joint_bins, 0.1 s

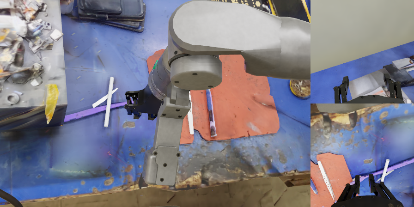R joints 78 7 -108 -82 -12 -5 68, 339 46 65, 0 0 -100, 8 100 0, 18. L joints 13 27 -29 -127 -28 46 -26, 460 334 317, 93 -24 -27, -25 -97 0, 72. Camera 145 215 720, 30 -26 -92, -7 -96 26

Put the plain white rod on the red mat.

124 118 129 141 129 129 128 64 128 128 128 128 128 128 128 255
